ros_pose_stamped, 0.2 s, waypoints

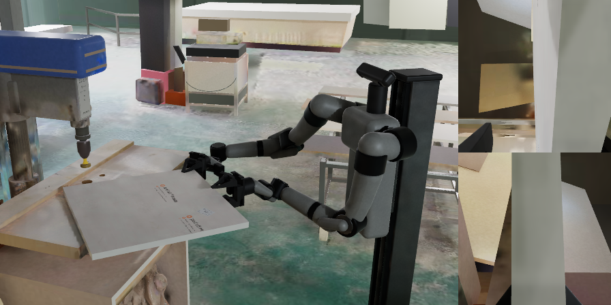R 604 -252 8, 68 73 -1, 0 1 100, 18. L 545 -38 17, 96 29 -1, 0 -1 -100, 49. Base. Camera 887 1460 718, -24 -91 -34, -97 25 0
right_pose: {position: {x: 0.6037, y: -0.2517, z: 0.0081}, orientation: {x: 0.258, y: 0.661, z: 0.655, w: 0.261}}
right_gripper: {position: 0.0183}
left_pose: {position: {x: 0.5451, y: -0.0381, z: 0.0170}, orientation: {x: -0.572, y: 0.421, z: -0.424, w: 0.562}}
left_gripper: {position: 0.0493}
base: {forward: 0.0000, left: 0.0000, turn_left: 0.000}

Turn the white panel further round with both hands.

right_pose: {position: {x: 0.6028, y: -0.2507, z: 0.0099}, orientation: {x: 0.256, y: 0.657, z: 0.660, w: 0.262}}
right_gripper: {position: 0.0000}
left_pose: {position: {x: 0.5329, y: -0.0318, z: 0.0179}, orientation: {x: -0.550, y: 0.450, z: -0.456, w: 0.537}}
left_gripper: {position: 0.0498}
base: {forward: 0.0000, left: 0.0000, turn_left: -0.001}
